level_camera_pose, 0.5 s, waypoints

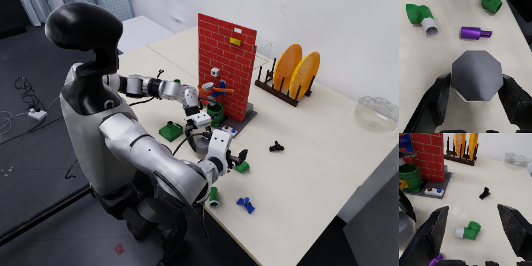R 101 563 487, 58 26 77, 81 -15 -57, 59. L 10 641 560, 29 73 -62, -90 -2 -43, 52. Camera 683, 0 72 70, 100 0 0
R525641372558526577581485443059 L502660390529573438410498457052

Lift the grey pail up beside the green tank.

R525641372558526577581485443060 L503658390530572437410500457011
